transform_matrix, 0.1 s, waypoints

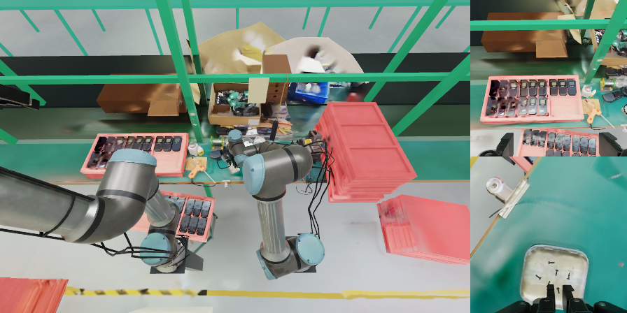R 528 -13 23, 0 0 -100, 82 57 0, 12. L 270 525 785, 49 0 -87, -1 -100 -1, 88. Camera -101 -16 1126, 53 0 -85, -1 -100 -1
right matrix: -0.568 0.823 -0.001 0.528 0.823 0.568 0.000 -0.013 0.000 0.000 -1.000 0.023; gripper: 0.012
left matrix: 0.870 -0.010 0.493 0.270 -0.014 -1.000 0.004 0.525 0.493 -0.011 -0.870 0.785; gripper: 0.088

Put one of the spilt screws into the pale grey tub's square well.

right matrix: -0.569 0.822 -0.004 0.529 0.822 0.569 0.002 -0.013 0.003 -0.002 -1.000 0.025
